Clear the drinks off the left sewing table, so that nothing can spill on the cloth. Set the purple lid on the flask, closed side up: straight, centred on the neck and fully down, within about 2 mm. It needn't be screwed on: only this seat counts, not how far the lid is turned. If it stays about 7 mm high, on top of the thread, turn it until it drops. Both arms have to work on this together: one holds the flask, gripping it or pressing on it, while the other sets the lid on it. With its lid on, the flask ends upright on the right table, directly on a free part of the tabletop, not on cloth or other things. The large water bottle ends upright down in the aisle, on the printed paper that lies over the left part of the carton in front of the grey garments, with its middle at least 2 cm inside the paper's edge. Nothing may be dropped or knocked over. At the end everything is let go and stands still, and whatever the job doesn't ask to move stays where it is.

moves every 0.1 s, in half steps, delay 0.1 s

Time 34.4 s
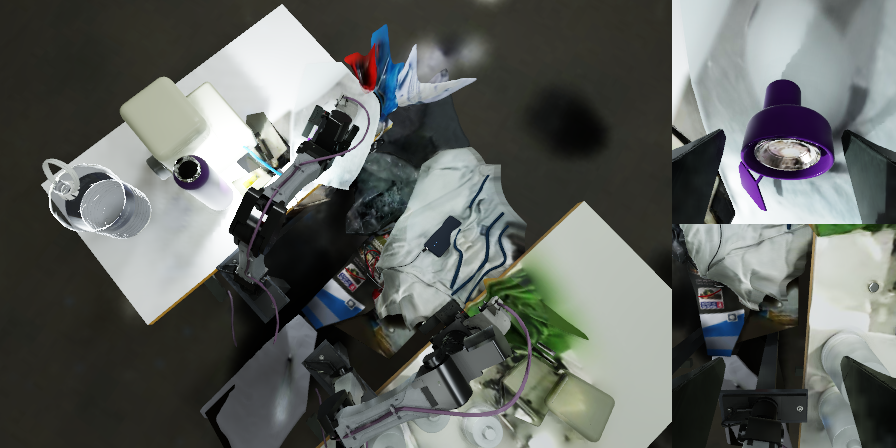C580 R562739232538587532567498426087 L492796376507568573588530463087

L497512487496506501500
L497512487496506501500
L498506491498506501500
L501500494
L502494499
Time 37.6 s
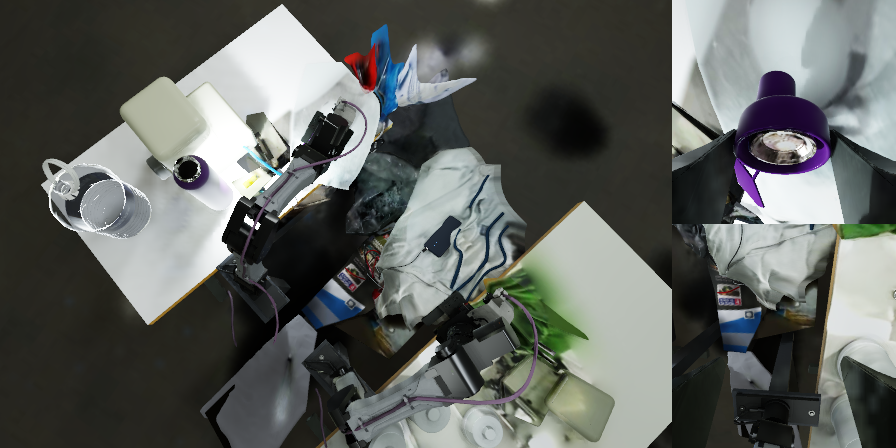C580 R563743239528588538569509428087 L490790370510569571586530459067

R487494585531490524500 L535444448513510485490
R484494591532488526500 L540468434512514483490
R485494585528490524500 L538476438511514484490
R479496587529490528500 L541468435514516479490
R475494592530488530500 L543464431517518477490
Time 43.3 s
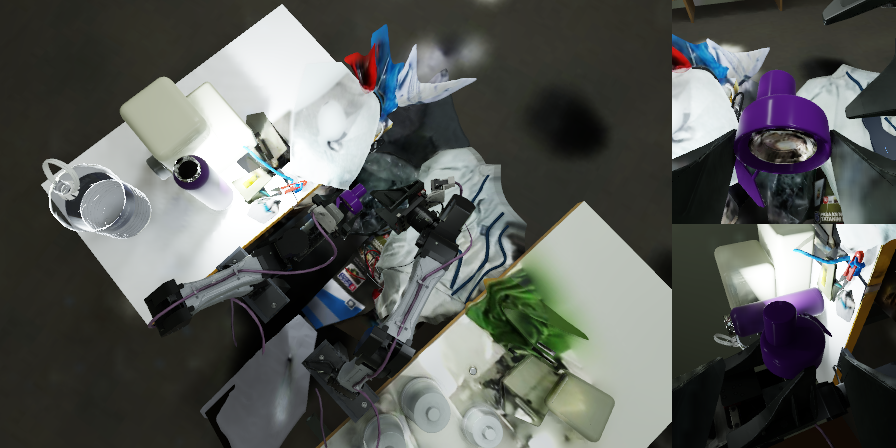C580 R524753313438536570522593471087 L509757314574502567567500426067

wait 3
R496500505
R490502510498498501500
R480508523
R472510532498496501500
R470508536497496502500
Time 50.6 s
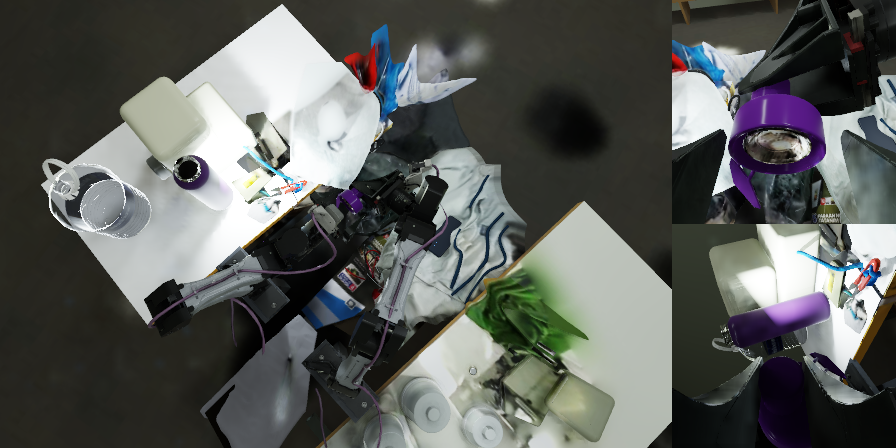C580 R512758323435536567521593470029 L509757313575501566566499425086

L493502508501494502500
R498496501 L495502506501494502500
L496502505
L495500504
L496500501
L488498491
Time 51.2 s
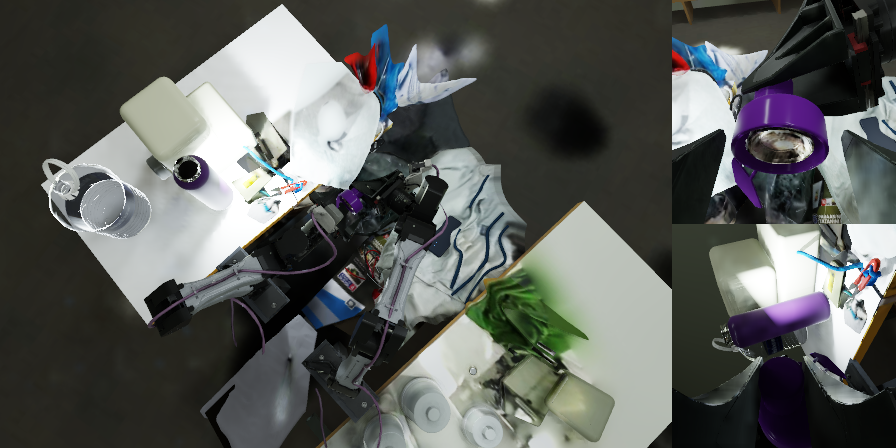C580 R512758323435536567521593470029 L509757314574501567567499426086

L479496483
L464490472
L452486467
R502500499 L436478479503490498500
R506500498 L426470496505484496500
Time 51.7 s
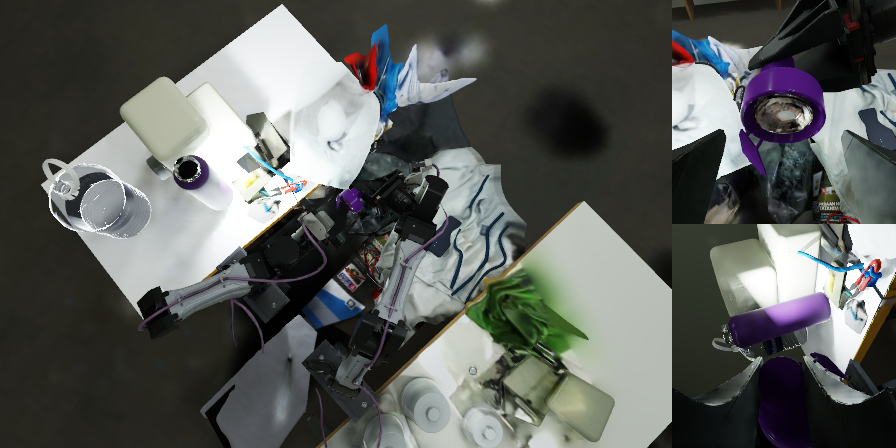C580 R512757323435536567521593470029 L501755308574501567567499426086

R506500498 L446478506503486498500
R521498494502504496490 L447478520504482499500
R537496492505508494490 L437476533504476499500
R544494489508510491490 L428464538508474497500
R569492482512514486490 L425454537509472495500
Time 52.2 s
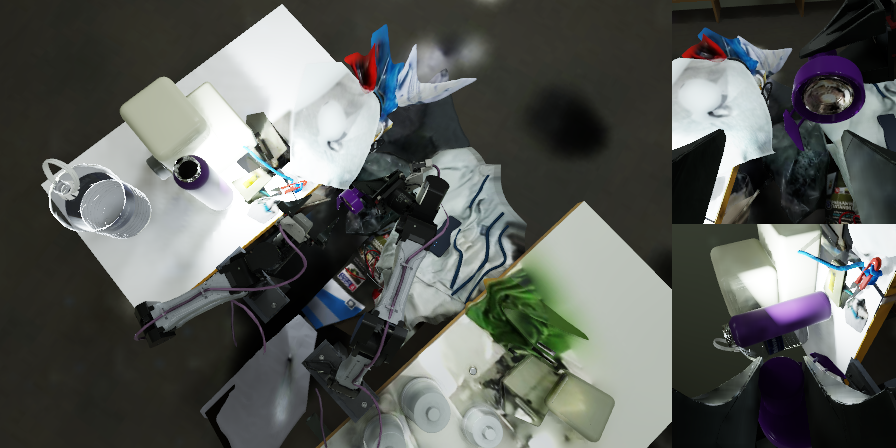C580 R513757323436536567521593470029 L489753310566499576576499434086

R584494475515518483490 L423448534509474495500
R592502472515520481490 L420442531511474494500
R567514479507516487490 L448448517511484494500
R566516477506516485490 L453450508510488497500
R573514474507518482490 L443452508509484498500
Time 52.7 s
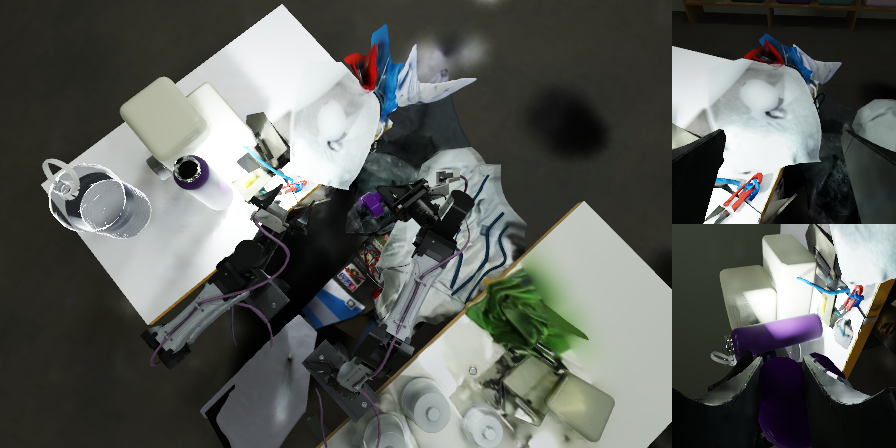C580 R527752319446534577526594476029 L474748317548496587588499452086

R586510467510520480490 L427444511512478496500
R576510471508518481490 L445446504512486496500
R574510468508518481490 L448452497512486499500
R574514465507518480490 L445454494510484500500
R584512458509520478490 L432446494512480499500
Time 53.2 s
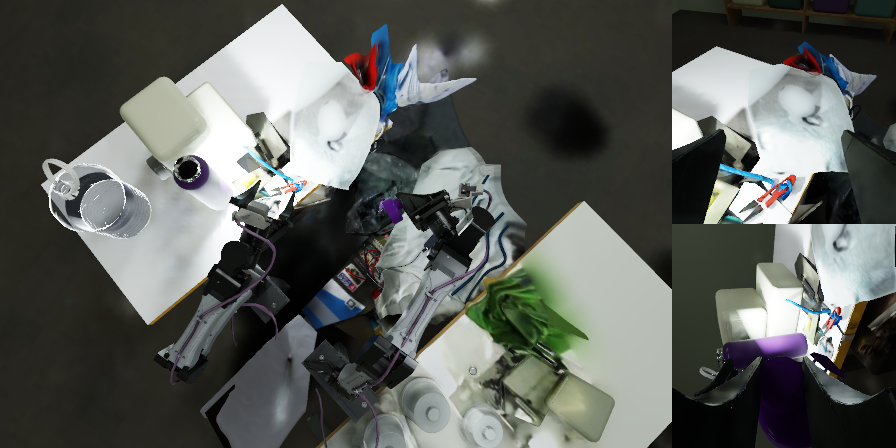C580 R541749313458533585533592480029 L460743320531493595595499468086

R572514465507518482490 L448450492512486499500
R569512462505518481490 L454456490510486500500
R569514459505518481490 L456462486508486501500
R581512451506522478490 L442458487508480501500
R569514459504520482490 L456460486510486500500
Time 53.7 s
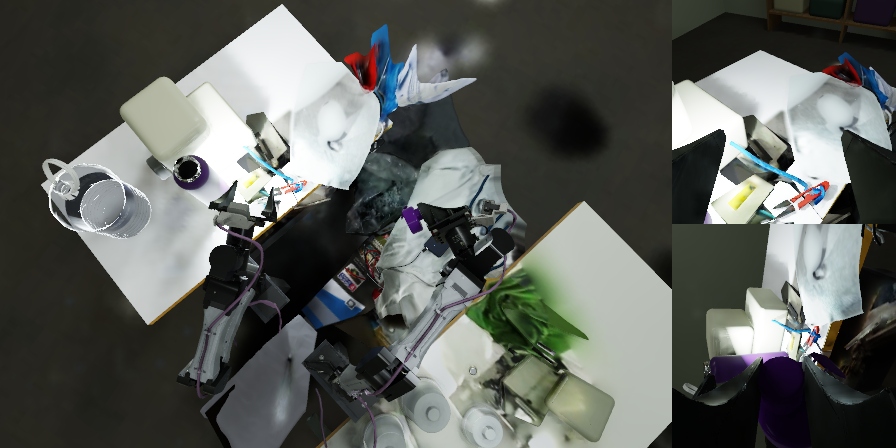C580 R555746306472531591541589482029 L446739320513490599599499487086

R567514456503520480490 L465464484508488501500
R567514453503520478490 L467470483506486501500
R577514443505522476490 L454470483507478500500
R565514453503518480490 L462468484507484500500
R562516450501518482490 L461472482506482501500
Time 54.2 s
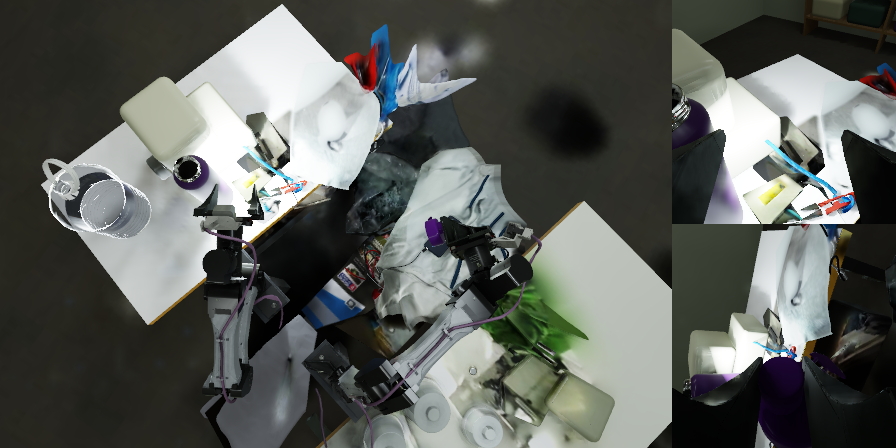C580 R566744298486529595549585481029 L438737319500488599600500500086

R563516447500520480490 L461474479506480501500
R572514437500524477490 L459472476506478501500
R561514448500520480490 L466472478506482501500
R557514446500520480490 L463472475506480501500
R558518440499520478490 L461472472506478501500
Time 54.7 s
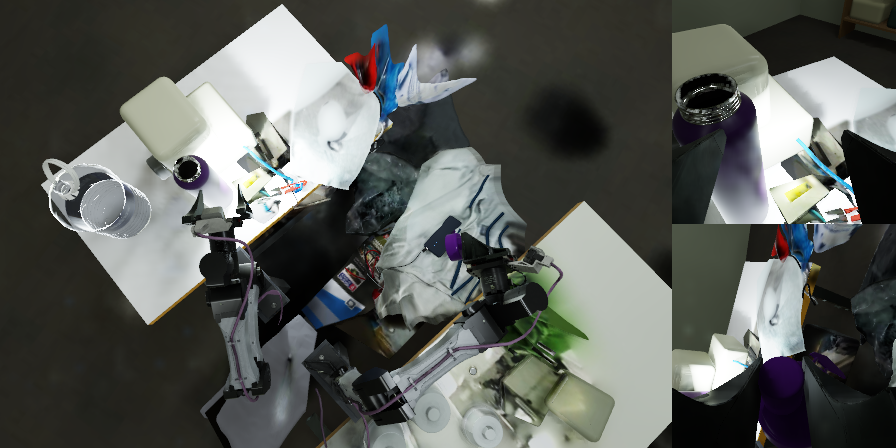C580 R578741287501526596557579478029 L428737317483489598599500517086

R566516429497524477490 L457472470506474501500
R556516442498520481490 L470472475507482502500
R553516441497520480490 L475474477507484502500
R554516436497522480490 L472474474506482501500
R561516422497524477490 L472476474506482501500
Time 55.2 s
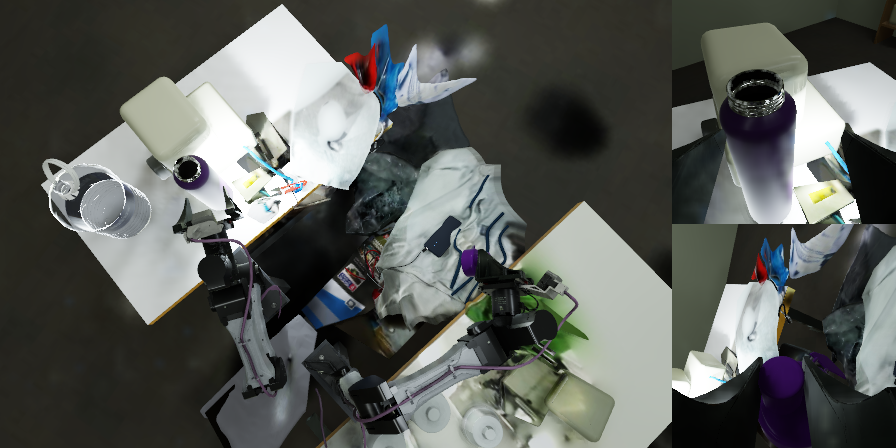C580 R586739277514524596563573473029 L421736314469488594595500531086

R551518435495522481490 L482474476506486501500
R547518436495520481490 L493476480507492502500
R548516431494522479490 L494476482504494502500
R552514417495526476490 L491476482504492502500
R544518433494522482490 L495476484504494502500
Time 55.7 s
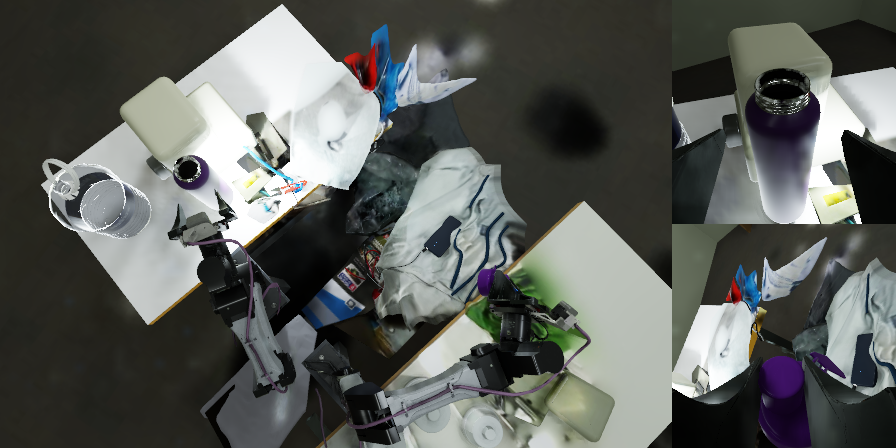C580 R596736262531520593569562464029 L416735311459488591591500541086

R540518431494520482490 L501478489
R541518425493522480490 L503480490
R546518412491526479490 L501480489
R536518432492520483490 L503480490
R533516432492520483490 L503480490
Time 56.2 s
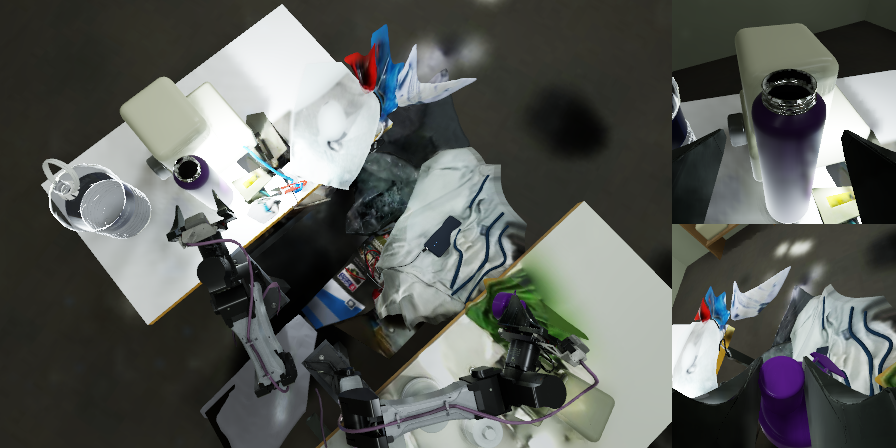C580 R602733249543517589572553455029 L416735311459488590591500541086

R534518423491522482490 L504482492
R538516408490526480490 L502490496
R529518430491522485490 L500496497
R524518429491520485490
R525518420489522483490
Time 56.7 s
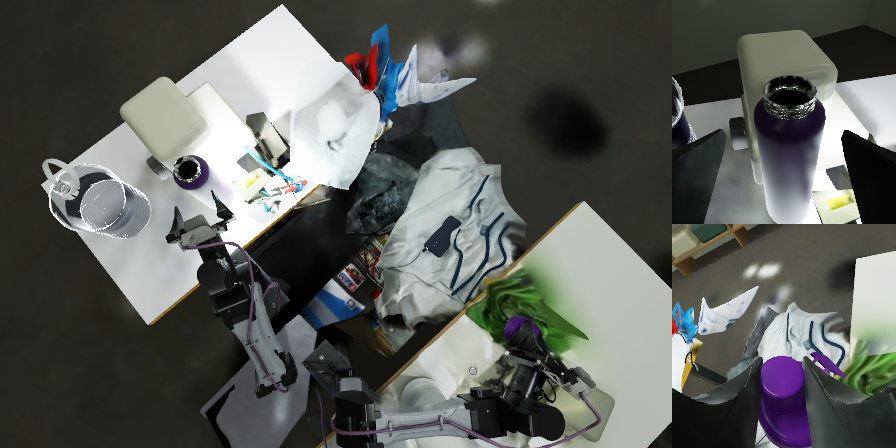C580 R606730236555513583572542446029 L416733310459486590591500542086

R528518402488528481490
R524520429489522486490
R519520430489520486490
R517518421488522484490
R517518401487526483490
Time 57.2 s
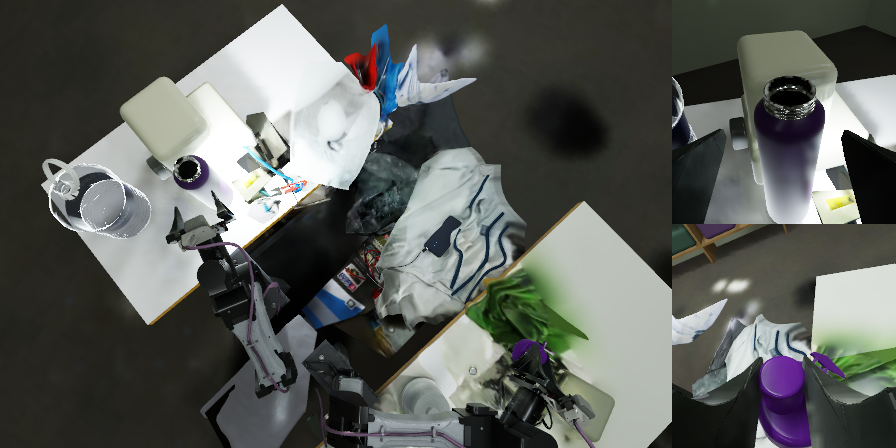C580 R608727222565509575570531436029 L416733310459486590591500542086

R515520428490520487490
R511518429487520487490
R507520421487522487490
R508518408486524485490
R506520430489520489490
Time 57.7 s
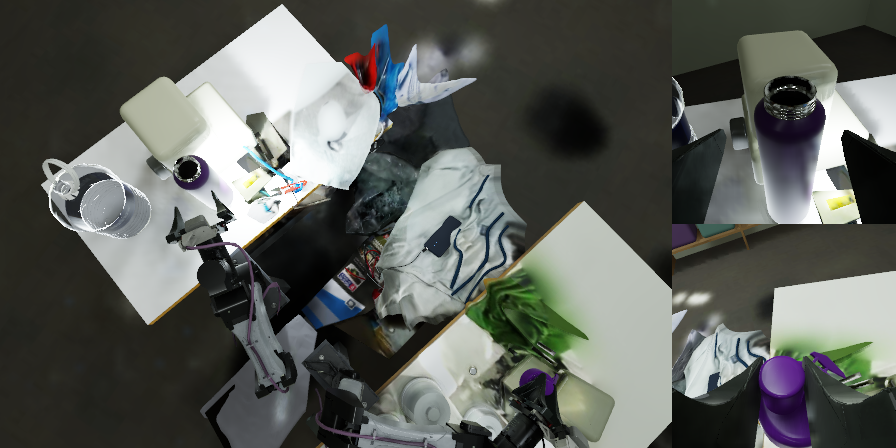C580 R609724205577504564562516424029 L416733310459486590591500542086

R506522442490516493490
R505524448491514495490
R506524445491514495490
R503524452491514495490
R504526459494512495490
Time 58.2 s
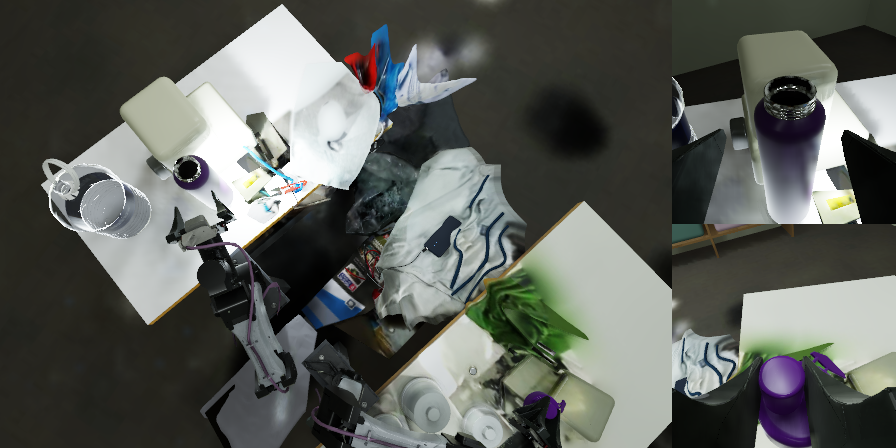C580 R609723196582502557557508418029 L416733310459486590591500542086

R505526464495510496490
R506528465494510499490
R504530466496508501490
R503528468494508499490
R503528468496508501490
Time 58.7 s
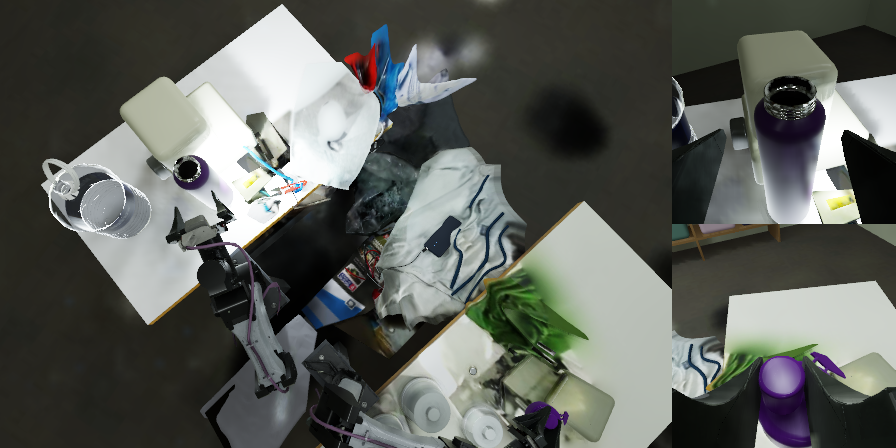C580 R609722192584500554554504416029 L416733310459486590591500542086

R505528474497508500490
R507528480498506501490
R505530484500506503490
R507530482498506504490
R507530482498506504490
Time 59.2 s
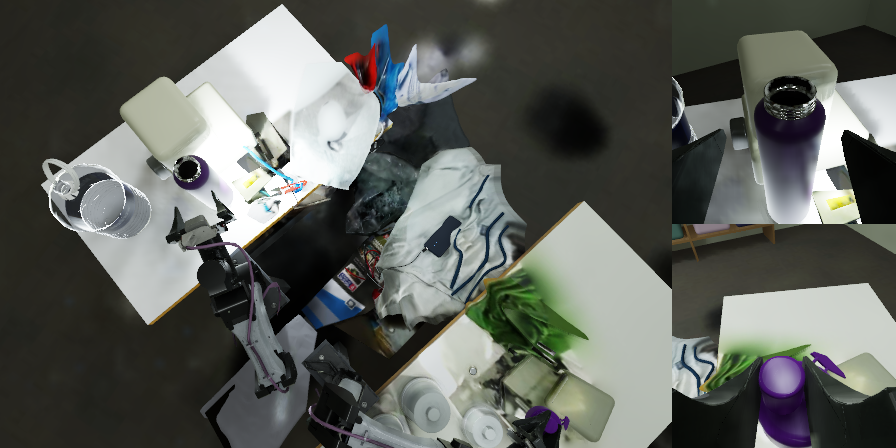C580 R608721191585499553553502415029 L416733310459486590591500542086

R507530482500506503490
R506528485
R505518491
R505508494
R504504495
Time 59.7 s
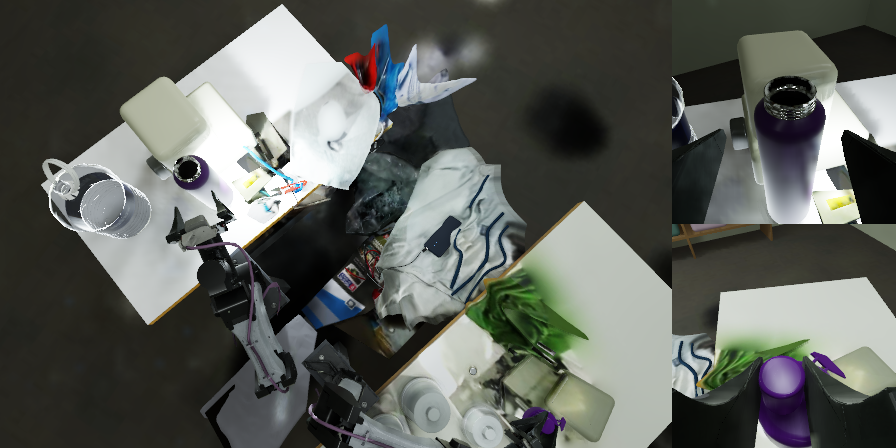C580 R608725190585500552552502415029 L416733310459486590591500542086

R505504496
R505504496
R505504496
R503504498
R503504498
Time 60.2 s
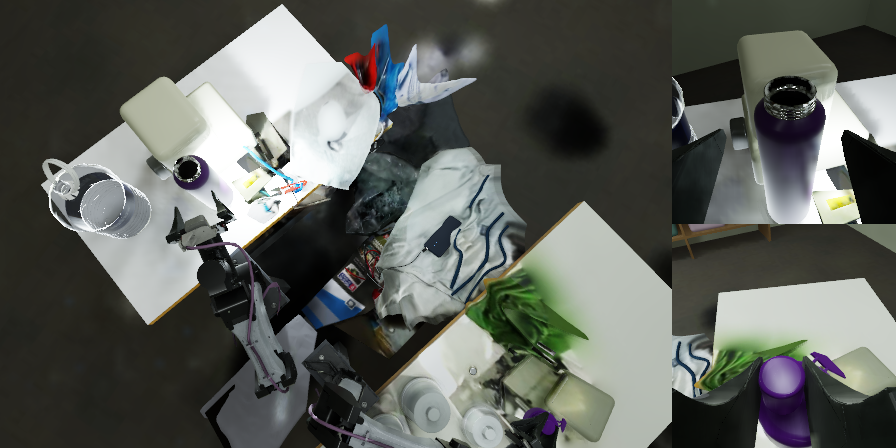C580 R608725189586500552552502414029 L416733310459486590591500542086

R503504498
R502504499
R503504500
R502504499
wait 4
L496504511499502498500
L493508520495502496500
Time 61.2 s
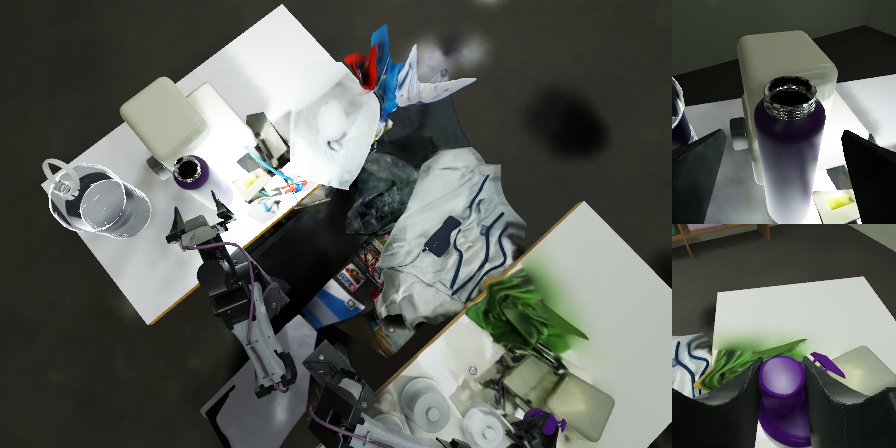C580 R609725189586500551551502414029 L416733309459486590591500542086

L486516544487502493500
L480526566480504490500
L476530574477504490500
L476528571479504489500
L479520561485504491500
